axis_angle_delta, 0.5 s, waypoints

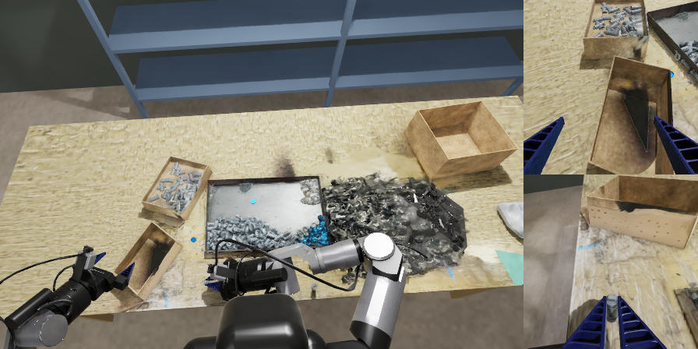R 260 148 53, 4 87 -49, 99 -9 -8, 14. L 335 414 133, 74 -32 -59, -38 -93 2, 103. Camera 62 -37 1105, 48 -1 -88, -7 -100 -2

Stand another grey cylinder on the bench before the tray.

right position: -0.4 -6.8 0.2; rotation: -0.98 0.22 -0.01 32.4; gripper: 0.9
